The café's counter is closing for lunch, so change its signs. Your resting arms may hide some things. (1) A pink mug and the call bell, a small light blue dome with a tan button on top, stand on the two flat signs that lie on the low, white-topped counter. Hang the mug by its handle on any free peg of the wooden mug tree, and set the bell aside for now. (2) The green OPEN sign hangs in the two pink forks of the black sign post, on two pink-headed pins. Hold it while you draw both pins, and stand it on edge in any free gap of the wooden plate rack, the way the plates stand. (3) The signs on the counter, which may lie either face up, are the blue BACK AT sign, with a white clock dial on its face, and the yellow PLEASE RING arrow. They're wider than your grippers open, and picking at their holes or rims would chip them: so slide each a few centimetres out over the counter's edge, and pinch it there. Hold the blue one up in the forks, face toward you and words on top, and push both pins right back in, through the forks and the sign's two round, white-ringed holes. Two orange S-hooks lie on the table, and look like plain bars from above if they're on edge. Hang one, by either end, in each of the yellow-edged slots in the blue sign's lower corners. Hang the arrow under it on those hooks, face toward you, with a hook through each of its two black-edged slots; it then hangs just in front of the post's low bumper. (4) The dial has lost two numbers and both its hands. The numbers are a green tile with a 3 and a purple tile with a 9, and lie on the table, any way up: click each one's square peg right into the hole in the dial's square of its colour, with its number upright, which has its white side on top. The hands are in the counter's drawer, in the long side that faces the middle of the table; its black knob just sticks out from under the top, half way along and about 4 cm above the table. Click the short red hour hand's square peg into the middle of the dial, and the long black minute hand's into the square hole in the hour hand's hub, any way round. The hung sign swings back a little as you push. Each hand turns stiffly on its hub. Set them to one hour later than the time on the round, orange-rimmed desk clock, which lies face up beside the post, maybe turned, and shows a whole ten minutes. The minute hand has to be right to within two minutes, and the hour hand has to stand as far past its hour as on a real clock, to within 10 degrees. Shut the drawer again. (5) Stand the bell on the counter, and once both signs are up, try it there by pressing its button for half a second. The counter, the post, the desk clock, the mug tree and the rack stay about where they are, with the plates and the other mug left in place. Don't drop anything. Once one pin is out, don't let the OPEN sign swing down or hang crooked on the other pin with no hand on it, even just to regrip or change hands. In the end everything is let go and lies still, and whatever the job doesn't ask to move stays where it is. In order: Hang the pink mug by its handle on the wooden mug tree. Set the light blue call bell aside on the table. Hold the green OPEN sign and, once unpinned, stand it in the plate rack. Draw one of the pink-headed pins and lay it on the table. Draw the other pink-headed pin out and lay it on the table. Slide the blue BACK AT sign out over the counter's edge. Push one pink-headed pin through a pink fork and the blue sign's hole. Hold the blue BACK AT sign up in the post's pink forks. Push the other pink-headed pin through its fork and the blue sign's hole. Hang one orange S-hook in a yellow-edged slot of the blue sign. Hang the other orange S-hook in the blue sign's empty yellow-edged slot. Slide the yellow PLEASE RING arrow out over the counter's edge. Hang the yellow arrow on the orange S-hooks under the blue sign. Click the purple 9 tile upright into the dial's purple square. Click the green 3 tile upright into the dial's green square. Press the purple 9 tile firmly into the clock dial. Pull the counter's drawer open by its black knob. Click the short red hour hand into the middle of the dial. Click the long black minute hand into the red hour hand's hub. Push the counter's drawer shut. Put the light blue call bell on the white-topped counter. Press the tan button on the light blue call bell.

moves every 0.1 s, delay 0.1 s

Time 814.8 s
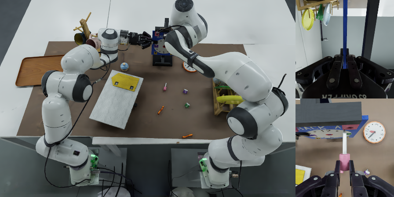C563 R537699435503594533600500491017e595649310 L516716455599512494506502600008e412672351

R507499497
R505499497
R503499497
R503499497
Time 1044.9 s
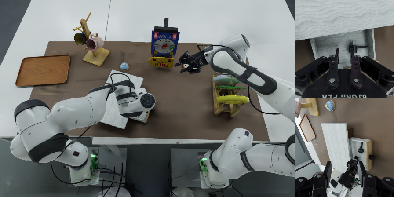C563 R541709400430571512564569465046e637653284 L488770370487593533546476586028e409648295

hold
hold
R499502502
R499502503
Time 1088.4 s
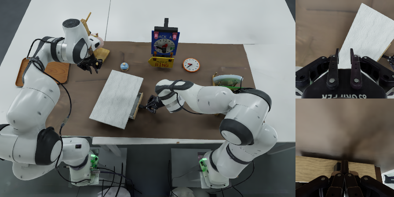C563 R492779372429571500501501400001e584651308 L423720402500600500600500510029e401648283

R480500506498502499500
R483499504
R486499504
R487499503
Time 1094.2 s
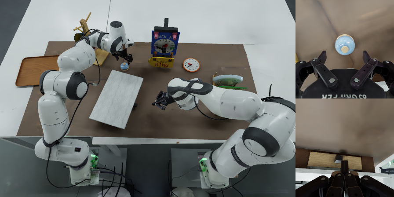C563 R507766372430572500499499400001e601647296 L456775459499600499591500458088e407675355

L500531500
L499528499
L499523498
L499519498
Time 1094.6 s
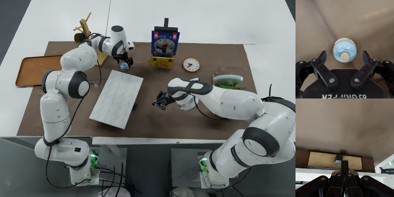C563 R507766372430572500499500400001e601647296 L457784459500600498591499458088e408678357

L499515498
L499512498
L499508498
L499506498
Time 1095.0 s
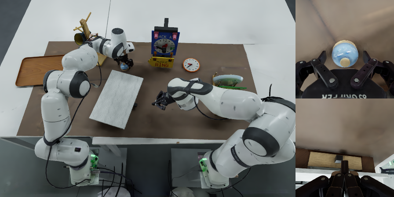C563 R507766372430572500499500400001e601647296 L457787459500600498591499458088e408679358

L499504497
L499503497
L499502497502499500460
L499502497502499500460
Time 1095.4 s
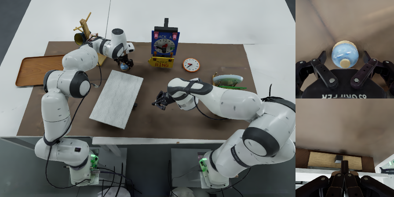C563 R507766372430572500499500400001e601647296 L457788459500600498591499458087e408679359

L499502497502499500460
L498500496501499500460
L499499494500499500460
L499499495500499500460
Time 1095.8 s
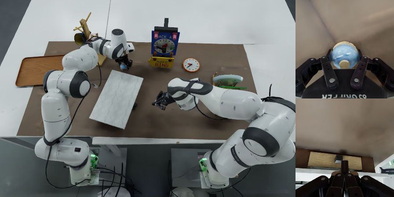C563 R507766372430572500499500400001e601647296 L457788460500600500591500458062e408679358

L499498495500500500460
L499498495
L499498495
L499498495
L499498495
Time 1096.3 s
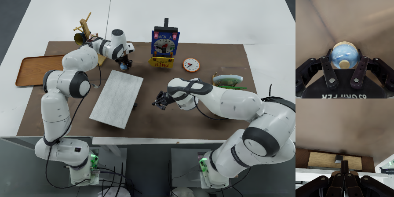C563 R507766372430572500499500400001e601647296 L457788459500600500591500458062e408678358

L499484495
L499471496
L500459493
L501453488
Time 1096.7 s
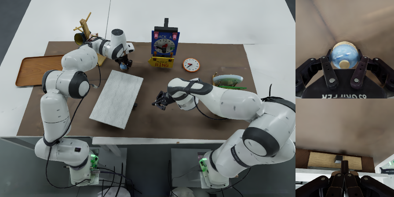C563 R507766372430572500499499400001e601647296 L456785459500600501591501458062e408677356

L504448478498500498490
L506445469498500497490
L507445457497500496490
L506445448497501496490
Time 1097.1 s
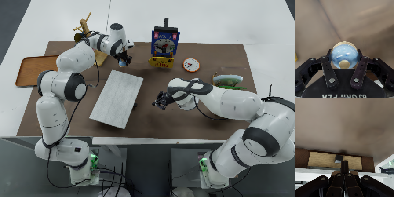C563 R507765372430571500499499400001e601647296 L457769454499600502591502458062e407668348

L502455444497501496490
L500465443497501496490
L498475446497501497490
L496484446498502497490
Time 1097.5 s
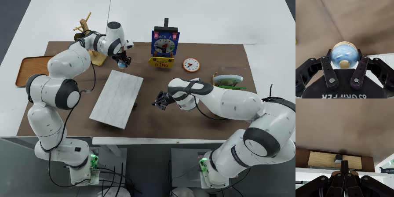C563 R507765371430571500499499400001e602647296 L457758441500600501591501458062e405659337

L496490447498502497490
L496493449499502497490
L495495449500501497490
L494496449
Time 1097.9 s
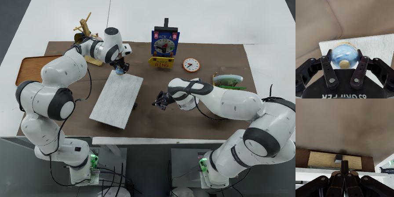C563 R507765371430571500499499400001e602647296 L455756426499600499591501459062e404653324

L495496457500501498490
L494499461
L496500468
L500500477500502497490
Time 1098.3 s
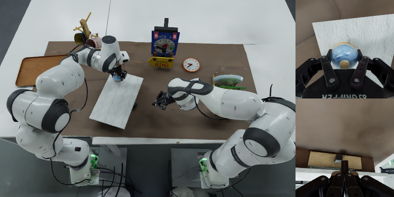C563 R507765371430571500499499400001e602647296 L451757414497600499592502460063e403649313

L503505486501502497490
L506508493501502496490
L508510497500502496490
L509506499500502496490
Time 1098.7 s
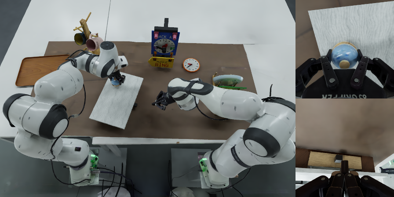C563 R507765371430571500499499400001e602647296 L448761409497600500592503460063e403648308

L510504500499502496490
L511503502499502496490
L511504503499502496490
L512504504500502496490
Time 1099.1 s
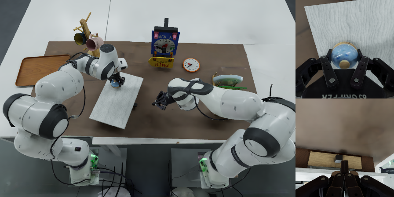C563 R507765371430571500499499400001e602647296 L448763407497600500592503460063e403648308

L512505505500502496490
L512506505499502496490
L513505505499502497490
L513502506499502497490
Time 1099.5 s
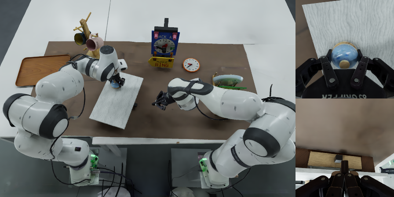C563 R507765371430571500499499400001e602647296 L447765407497600501592503460063e403648308

L513500506499502497490
L512499506499502497490
L512498507499502497490
L512498507499502497490
L511498506499502497490
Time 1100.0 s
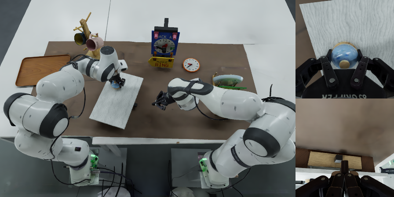C563 R507765371430571500499499400001e602647296 L448766407497600500591503460063e403648309

L510498506499501497490
L506498505
L502499504
L500499502
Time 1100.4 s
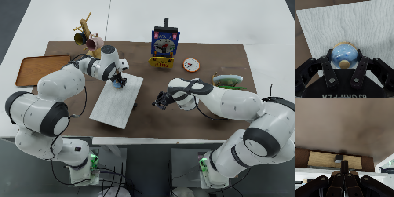C563 R507765371430571500499499400001e602647296 L451766408500600500591500459063e404649310

hold
L499499498
L499499497
L499499497
L499499497
L498499498
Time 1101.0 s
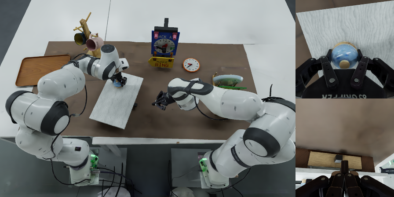C563 R507765371430571500499499400001e602647296 L451766409500600500591500459063e404649311

L499499498
L499498499
L499498499
L499498499
L499498499
L499498499
L499498499
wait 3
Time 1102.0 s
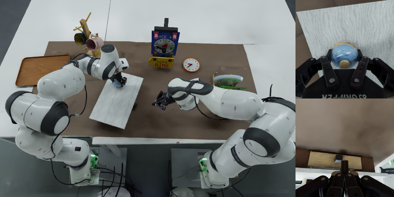C563 R507765371430571500499499400001e602647296 L451765409500600500591500459063e404649311

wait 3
L499503499
L499504499
L499504499
L499505499
L500505500
L500505500
L500504500500500500526
L500504500500500500526
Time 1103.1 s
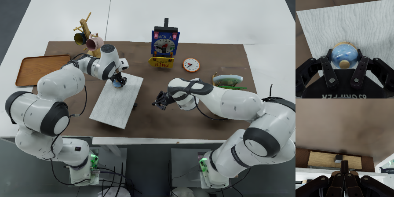C563 R507765371430571500499499400001e602647296 L451766408500600499591500459063e403649311

L500504500500500500526
L500504500500500500518
L500504500500500500506
L500504501
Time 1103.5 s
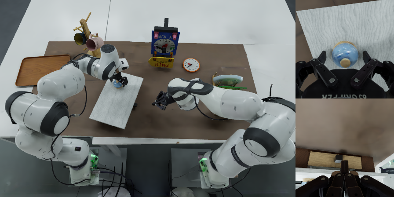C563 R507765371430571500499499400001e602647296 L451766408500600499591500459088e403649311

L500503501
L501502502
L501502502
L501502502
L501502502
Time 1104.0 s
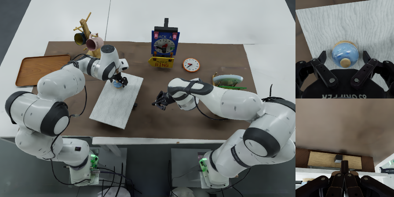C563 R507765371430571500499499400001e602647296 L451766408500600499591500459088e403649311

L501501502
L500489501
L500477501
L500463501
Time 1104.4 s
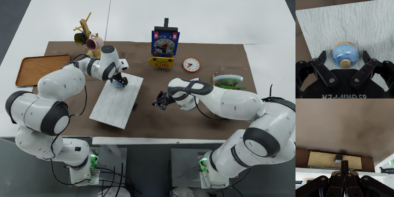C563 R507765371430571500499499400001e602647296 L451766408500600499591500459088e403649311

L500450499
L500447497
L500448496
L500463495500501500460
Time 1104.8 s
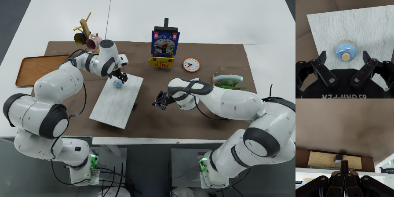C563 R507765371430571500499499400001e602647296 L451755410500600500592500460088e403648307

L500477495499502500460
L500488494499502499460
L500492494498502499460
L500493495498502499460
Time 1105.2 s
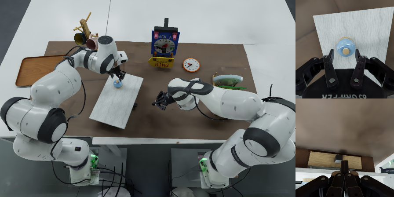C563 R507765371430571500499499400001e602647296 L451750410500600501592501460049e403648304

L500493495498501500460
L500493496499501500472
L500493497499501500487
L500495498
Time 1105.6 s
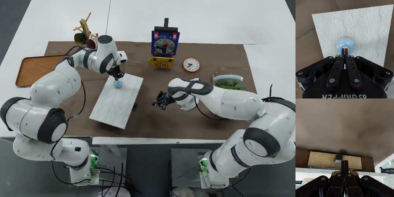C563 R507765371430571500499499400001e602647296 L451750409500600500591500459002e403648304

L499497499
hold
hold
hold
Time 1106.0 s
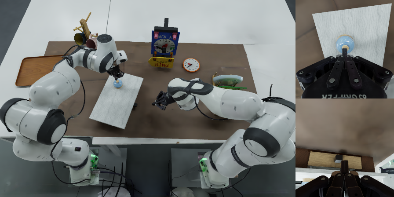C563 R507765371430571500499499400001e602647296 L451748408500600499591500458000e403648303

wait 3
L501508501
L500513501
L500515501
L501518501
L501518502
L501517503
L501516503
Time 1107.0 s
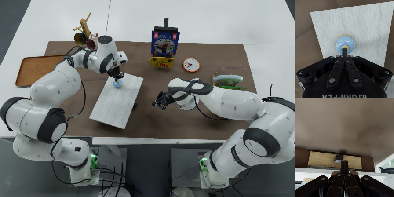C563 R507765371430571500499500400001e602647296 L450752408500600498591499458000e403648305

L501516503
L501515503
L501513503
L501510503
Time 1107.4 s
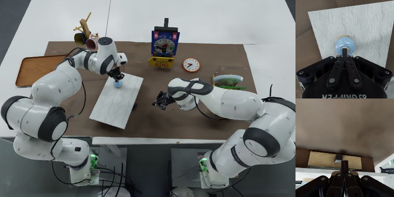C563 R507765371430571500499500400001e602647296 L450754408500600498591499458000e403648306

L501509503
L501509503
L501509503
L501509503
L501509502
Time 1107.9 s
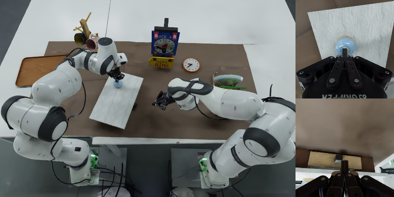C563 R507765371430571500499500400001e602647296 L451754408501600499591499458000e403648306

L500509501
L500508500
L500508500
L500508500
L500508500
R506495503502495498500 L500497500
R511490505505489496500 L500485500
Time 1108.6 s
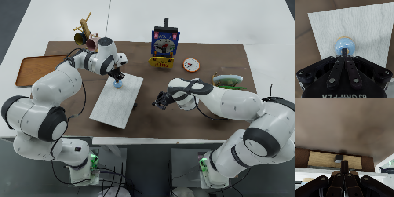C563 R507765371430572500500500400001e602647296 L451754408501600499591499458000e403648305

R517484507507484494500 L498471499501500501540
R522478508506482494500 L495457498501500501540
R530469509507477493500 L490443495501499501540
R536462508509473491500 L486434492501500501540
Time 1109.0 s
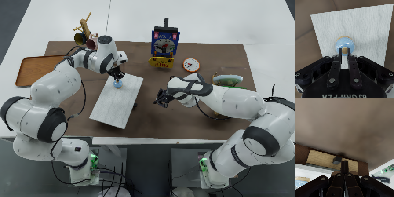C563 R511763375437577494520509402001e603647296 L450747409500600499591500458027e402648303

R543454509511468489540 L484432490500500500540
R547450509513465488540 L484432489500500500540
R550449509514463487540 L486441490500500500536
R552451510515462486540 L488449491499500499524
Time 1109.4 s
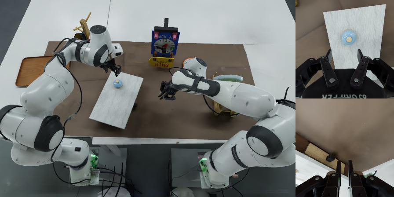C563 R521751379451586485554517418026e606646293 L445729407499600501591501459076e401647296

R554453511516461485540 L493466493499500499512
R555455512516461484540 L497480495
R556455512516460483537 L499490496
R557455513516461483524 L500495496
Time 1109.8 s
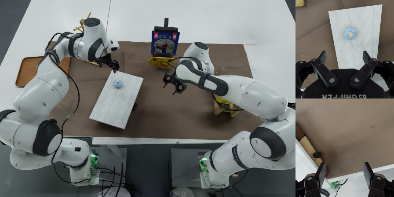C563 R533738383471595485585518451077e609646291 L443722406500600501591501459088e400647293

R555457512515463484511 L500495496
R553459511514466485500 L500495496
R548465508512472487500 L500494497
R543470505510477488500 L500495499
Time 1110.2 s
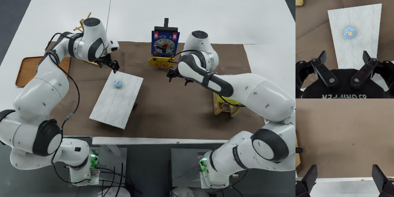C563 R544727388489599492599510489088e610646290 L444722405500600500591500459088e400647293

R539475503509481490500 L499496500
R536478501508483490500 L499498500
R530484498506489492500
R524488495503495494500
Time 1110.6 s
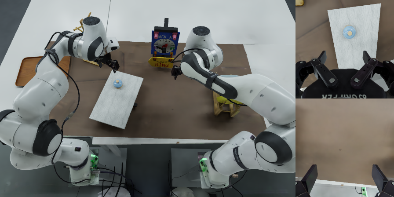C563 R550722391497600499600503509088e612647288 L444721405500600500591500459088e400647293

R520492493502499496500
R519494494501500496500
R519494494501501496500
R519494494501501496500
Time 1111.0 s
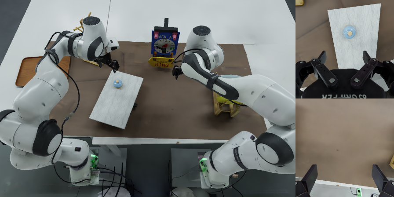C563 R551721391498600500599502511088e612647287 L444721405500600500591500459088e400647293

R515495494
R511496495
R507499497
R504503498
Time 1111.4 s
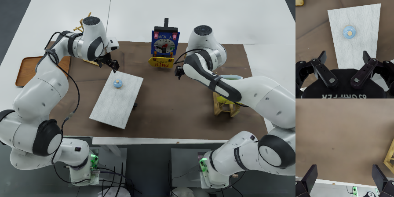C563 R554719389501600501599499511088e614647285 L444721405500600500591500459088e400647293

R502504499
R500504500
R499502502
R498500502
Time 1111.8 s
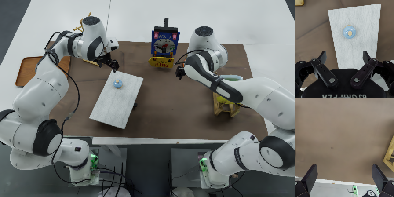C563 R555720388501600500600499510088e614647284 L443721405500600500591500459088e400647293

R498500503
R498500503
R498500503
R498500502
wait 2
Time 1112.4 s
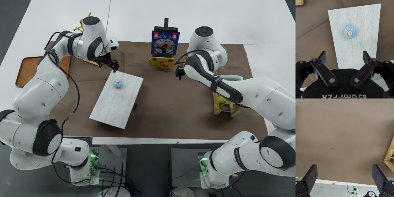C563 R555720389501600501600499509088e614647284 L443721405500600500591500459088e400647293

hold
R496497509505501500500
R493494516511501500500
R488490526518503500500
R485487529523503500500
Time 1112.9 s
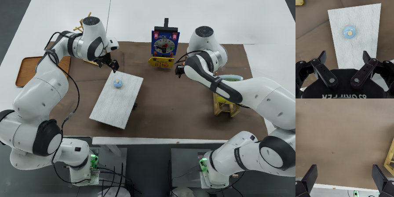C563 R554718393500600507600499508088e614647284 L443721405500600500591500459088e400647293

R481482537530505501460
R480477543535505501460
R479474549540506501460
R478473551542507501460
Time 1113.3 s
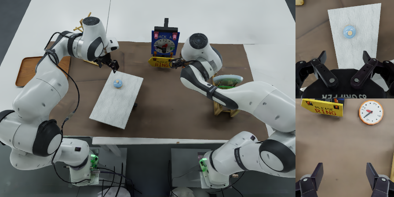C563 R546711410502590544600497502056e612647282 L443721405500600500591500459088e400647293

R479475550541507502460
R479477549538506502460
R482483545531505501464
R483488542525505501480
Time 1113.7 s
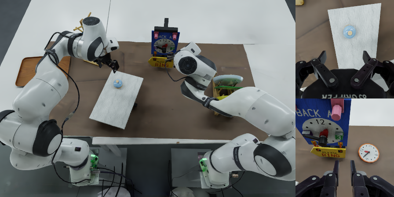C563 R541703422505565576600498495014e608647280 L443721405500600500591500459088e400647293

R487493539516503501492
R490494538510502501500
R494494538505501501500
R496495538
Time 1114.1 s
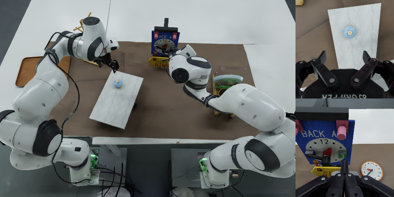C563 R539702430508551586600499492001e602647284 L443721405500600500591500459088e400647293

R496497530
R496498523
R496499517
R497498513
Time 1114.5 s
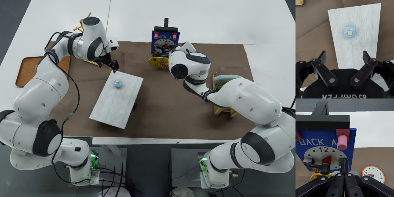C563 R539701436508550586600499492001e601646288 L443721405500600500591500459088e400647293

R497498511
R498498511
R498499510
R498500508
